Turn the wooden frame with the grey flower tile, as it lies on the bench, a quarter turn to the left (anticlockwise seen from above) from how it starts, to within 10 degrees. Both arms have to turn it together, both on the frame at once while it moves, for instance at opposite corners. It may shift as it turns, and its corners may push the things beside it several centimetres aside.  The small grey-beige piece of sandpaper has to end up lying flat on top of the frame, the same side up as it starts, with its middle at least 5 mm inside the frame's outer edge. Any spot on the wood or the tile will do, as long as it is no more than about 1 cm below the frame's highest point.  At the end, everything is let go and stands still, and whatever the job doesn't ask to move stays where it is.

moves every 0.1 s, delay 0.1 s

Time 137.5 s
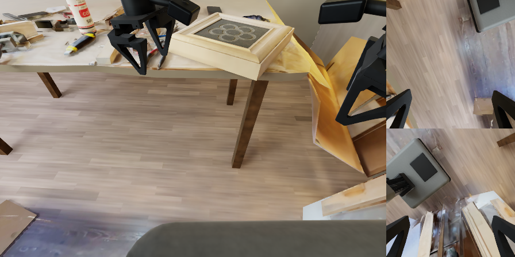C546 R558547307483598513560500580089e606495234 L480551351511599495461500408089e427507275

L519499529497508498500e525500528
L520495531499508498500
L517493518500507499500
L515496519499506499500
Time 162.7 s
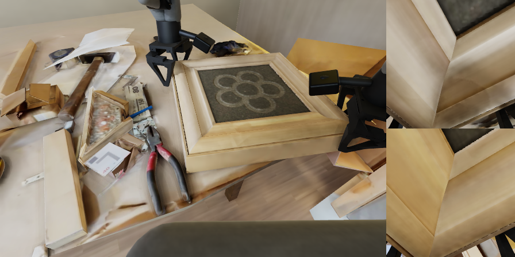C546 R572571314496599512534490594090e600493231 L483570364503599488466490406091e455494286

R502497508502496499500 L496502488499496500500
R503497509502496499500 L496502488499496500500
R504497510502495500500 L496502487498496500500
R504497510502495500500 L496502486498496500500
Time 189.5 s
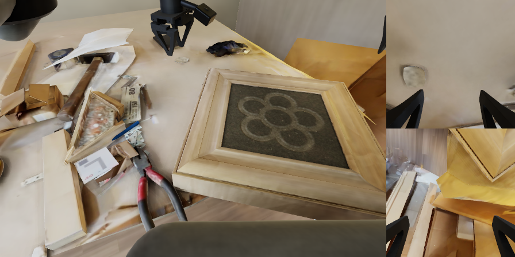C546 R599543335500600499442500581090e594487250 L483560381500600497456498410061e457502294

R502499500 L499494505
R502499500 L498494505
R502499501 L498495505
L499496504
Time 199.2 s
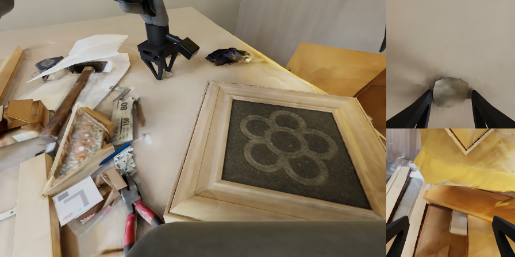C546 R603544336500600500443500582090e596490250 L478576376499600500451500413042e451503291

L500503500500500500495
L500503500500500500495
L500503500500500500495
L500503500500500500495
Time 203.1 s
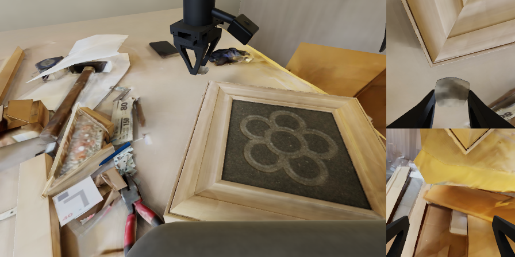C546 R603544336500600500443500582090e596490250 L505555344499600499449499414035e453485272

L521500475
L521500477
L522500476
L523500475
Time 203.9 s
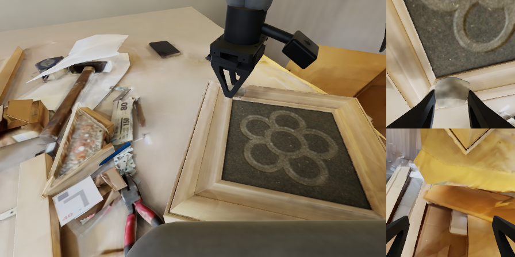C546 R603544336500600500443500582090e596490250 L521556323500600498451498413035e459479265

L524502475
L523504475
L520504478
L519510480
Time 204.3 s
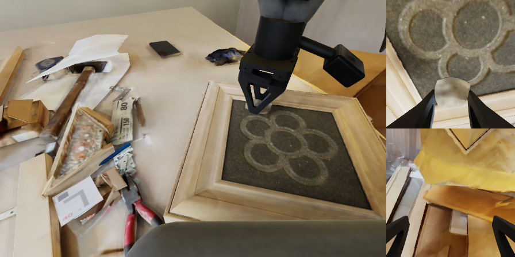C546 R603544336500600500443500582090e596490250 L530556313500600498450498413035e463477264

L519517480
L513514485
L505510494
L500508503
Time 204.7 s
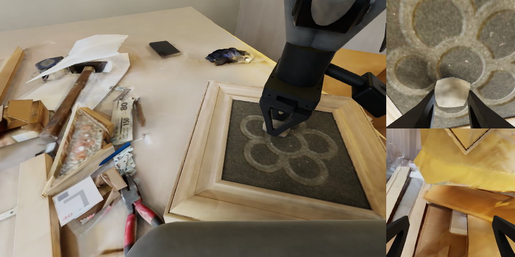C546 R603544336500600500443500582090e596490250 L535561307499600499450499414035e467477265

L500509502
L500509500
L499509500
L499508501
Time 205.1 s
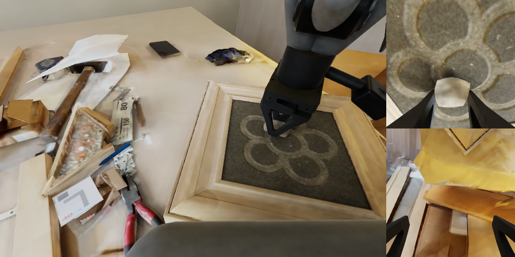C546 R603544336500600500443500582090e596490250 L536562308500600500450500414035e467477265

L499505501500499500516
L499504500500500500516
L499503501500500500511
L499503501
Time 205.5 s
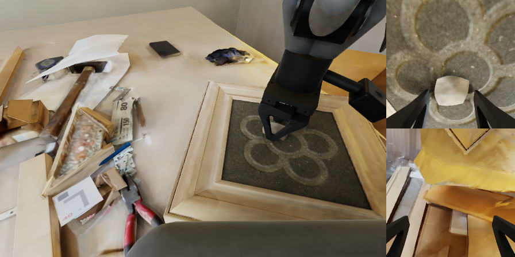C546 R603544336500600500443500582090e596490250 L536563308500600500450500413049e467477266

L498503501
L499502501
L500496500
L500491501
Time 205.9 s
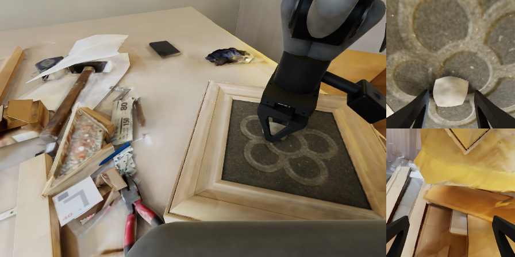C546 R603544336500600500443500582090e596490250 L536564308500600499450499413050e467477265

L494474504
L490458508
L482452517
L474459521
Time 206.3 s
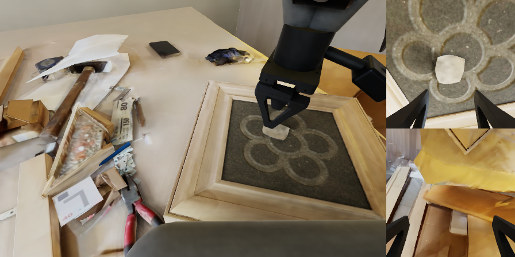C546 R603544336500600500443500582090e596490250 L532551310500600499450499414050e463476262

L475472517
L481483513
L487491508
L490492506
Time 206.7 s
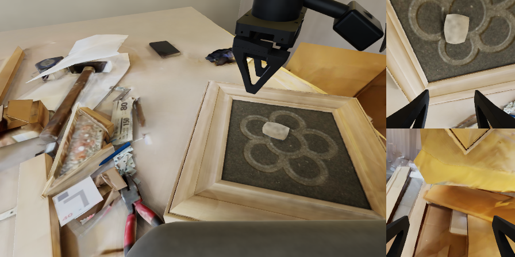C546 R603544336500600500443500582090e596490250 L524544316500600500450500413050e458476258

L490492506
L491494504
L493496503
L494496503
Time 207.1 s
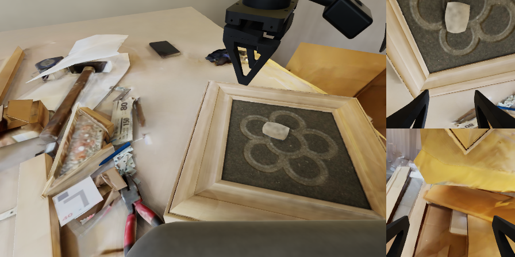C546 R603544336500600500443500582090e596490250 L522541318500600500450500413050e456476257

L494496503
L494496503
L494497503
L496498502
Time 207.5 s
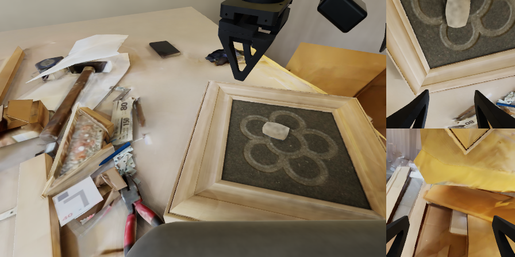C546 R603544336500600500443500582090e596490250 L520540319500600501450501413050e456476256

L497499501
L498499500
L498500500
hold
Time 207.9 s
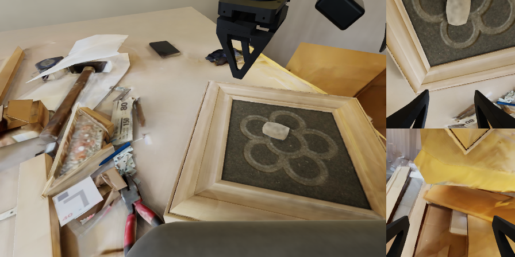C546 R603544336500600500443500582090e596490250 L520540319500600500450500413050e456476256

hold
hold
hold
hold
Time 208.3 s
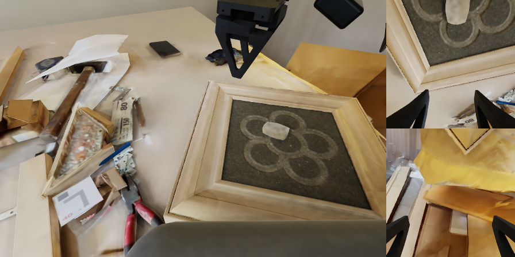C546 R603544336500600500443500582090e596490250 L520540319500600500450500413050e455476256

hold
hold
hold
hold
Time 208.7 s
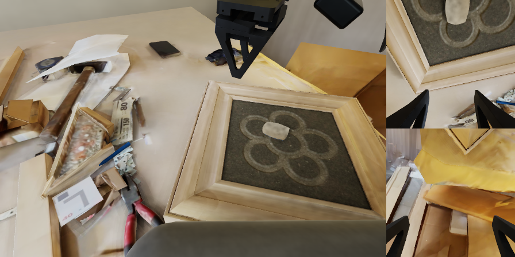C546 R603544336500600500443500582090e596490250 L519540319500600500450500413050e455476256

hold
hold
hold
hold
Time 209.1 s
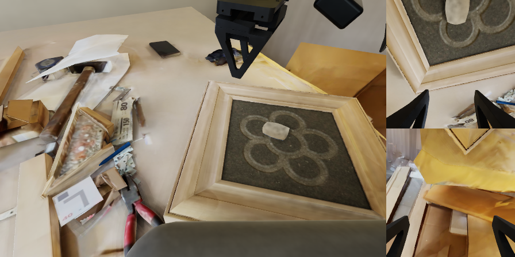C546 R603544336500600500443500582090e596490250 L519540319500600500450500413050e455476256

hold
hold
hold
hold
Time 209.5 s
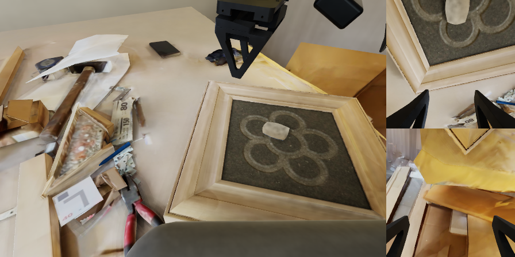C546 R603544336500600500443500582090e596490250 L519540319500600500450500413050e455476256

done
